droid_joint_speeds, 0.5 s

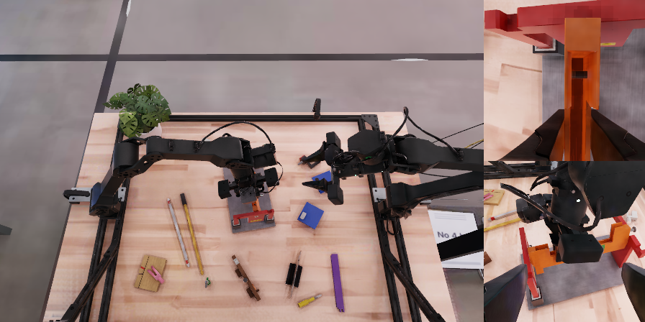R joints -4 53 53 -32 0 1, 26 -151 277, 7 84 -54, 100 -9 0, 61. L joints 9 125 102 -55 14 89, 23 -17 100, -22 -27 -94, -17 96 -24, 15. Camera -303 8 1029, 43 1 -90, 1 -100 -1

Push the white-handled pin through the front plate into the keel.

[0.00, 0.00, 0.00, 0.00, 0.00, 0.00, 0.23, 0.00, 0.02, -0.06, 0.08, 0.00, 0.00, 1.00]
